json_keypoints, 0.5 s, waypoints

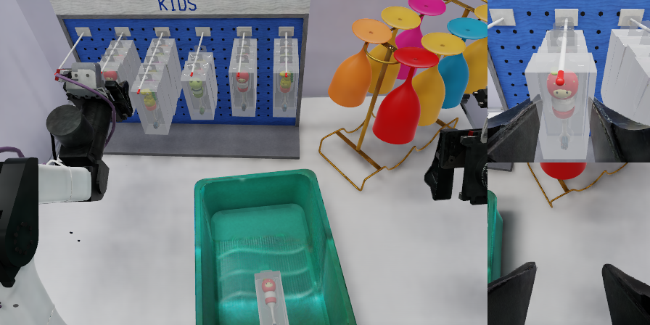R 257 -298 274, 84 8 -53, 9 -100 -1, 65. L 529 308 246, 97 -4 25, -4 -100 1, 48. Camera -122 -4 751, 65 5 -76, 2 -100 -4
{"right": {"points": [155.3, -307.2, 338.2, 253.0, -255.5, 274.8, 260.2, -340.7, 274.2]}, "left": {"points": [412.4, 312.5, 216.5, 527.2, 274.3, 246.7, 529.9, 342.1, 246.2]}}

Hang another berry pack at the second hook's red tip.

{"right": {"points": [155.4, -307.2, 338.3, 252.9, -255.2, 274.7, 260.2, -341.0, 274.1]}, "left": {"points": [417.8, 312.1, 216.8, 533.0, 280.5, 246.6, 535.1, 335.2, 246.1]}}
